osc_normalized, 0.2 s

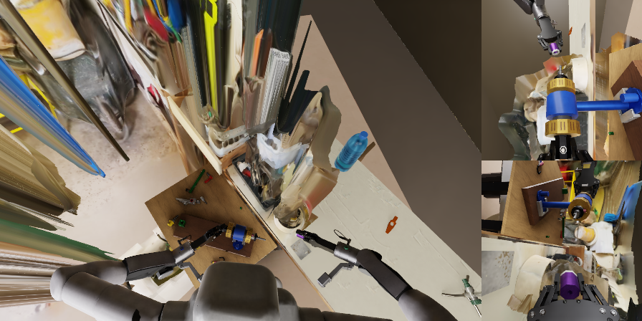R 308 -214 112, 43 86 -29, 13 26 96, 27. L 318 87 99, 58 -81 -1, -1 1 -100, 24. Camera 37 12 1202, 47 2 -88, 5 -100 1

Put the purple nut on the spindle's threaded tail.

[-0.018, 0.052, -0.005, 0.039, -0.054, 0.041, 1.00, 0.000, 0.000, 0.000, 0.000, 0.000, 0.000, 1.00]
